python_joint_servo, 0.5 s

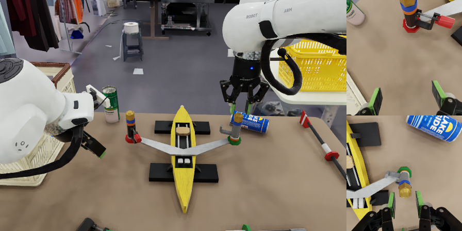R joints 11 10 10 -104 -2 114 22, 573 -200 163, -1 0 -100, 0 -100 0, 40. L joints -19 -15 -2 -158 1 172 14, 467 229 94, 45 -16 -88, -54 -83 -12, 88. Camera -93 -8 585, 83 1 -56, 2 -100 2
right.servo_j([0.185, 0.181, 0.168, -1.813, -0.031, 1.996, 0.388])
right.gripper.move(0.040)
left.servo_j([-0.337, -0.270, -0.030, -2.759, 0.011, 3.004, 0.245])
left.gripper.move(0.088)

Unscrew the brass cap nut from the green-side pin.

right.servo_j([0.185, 0.190, 0.169, -1.852, -0.037, 2.053, 0.384])
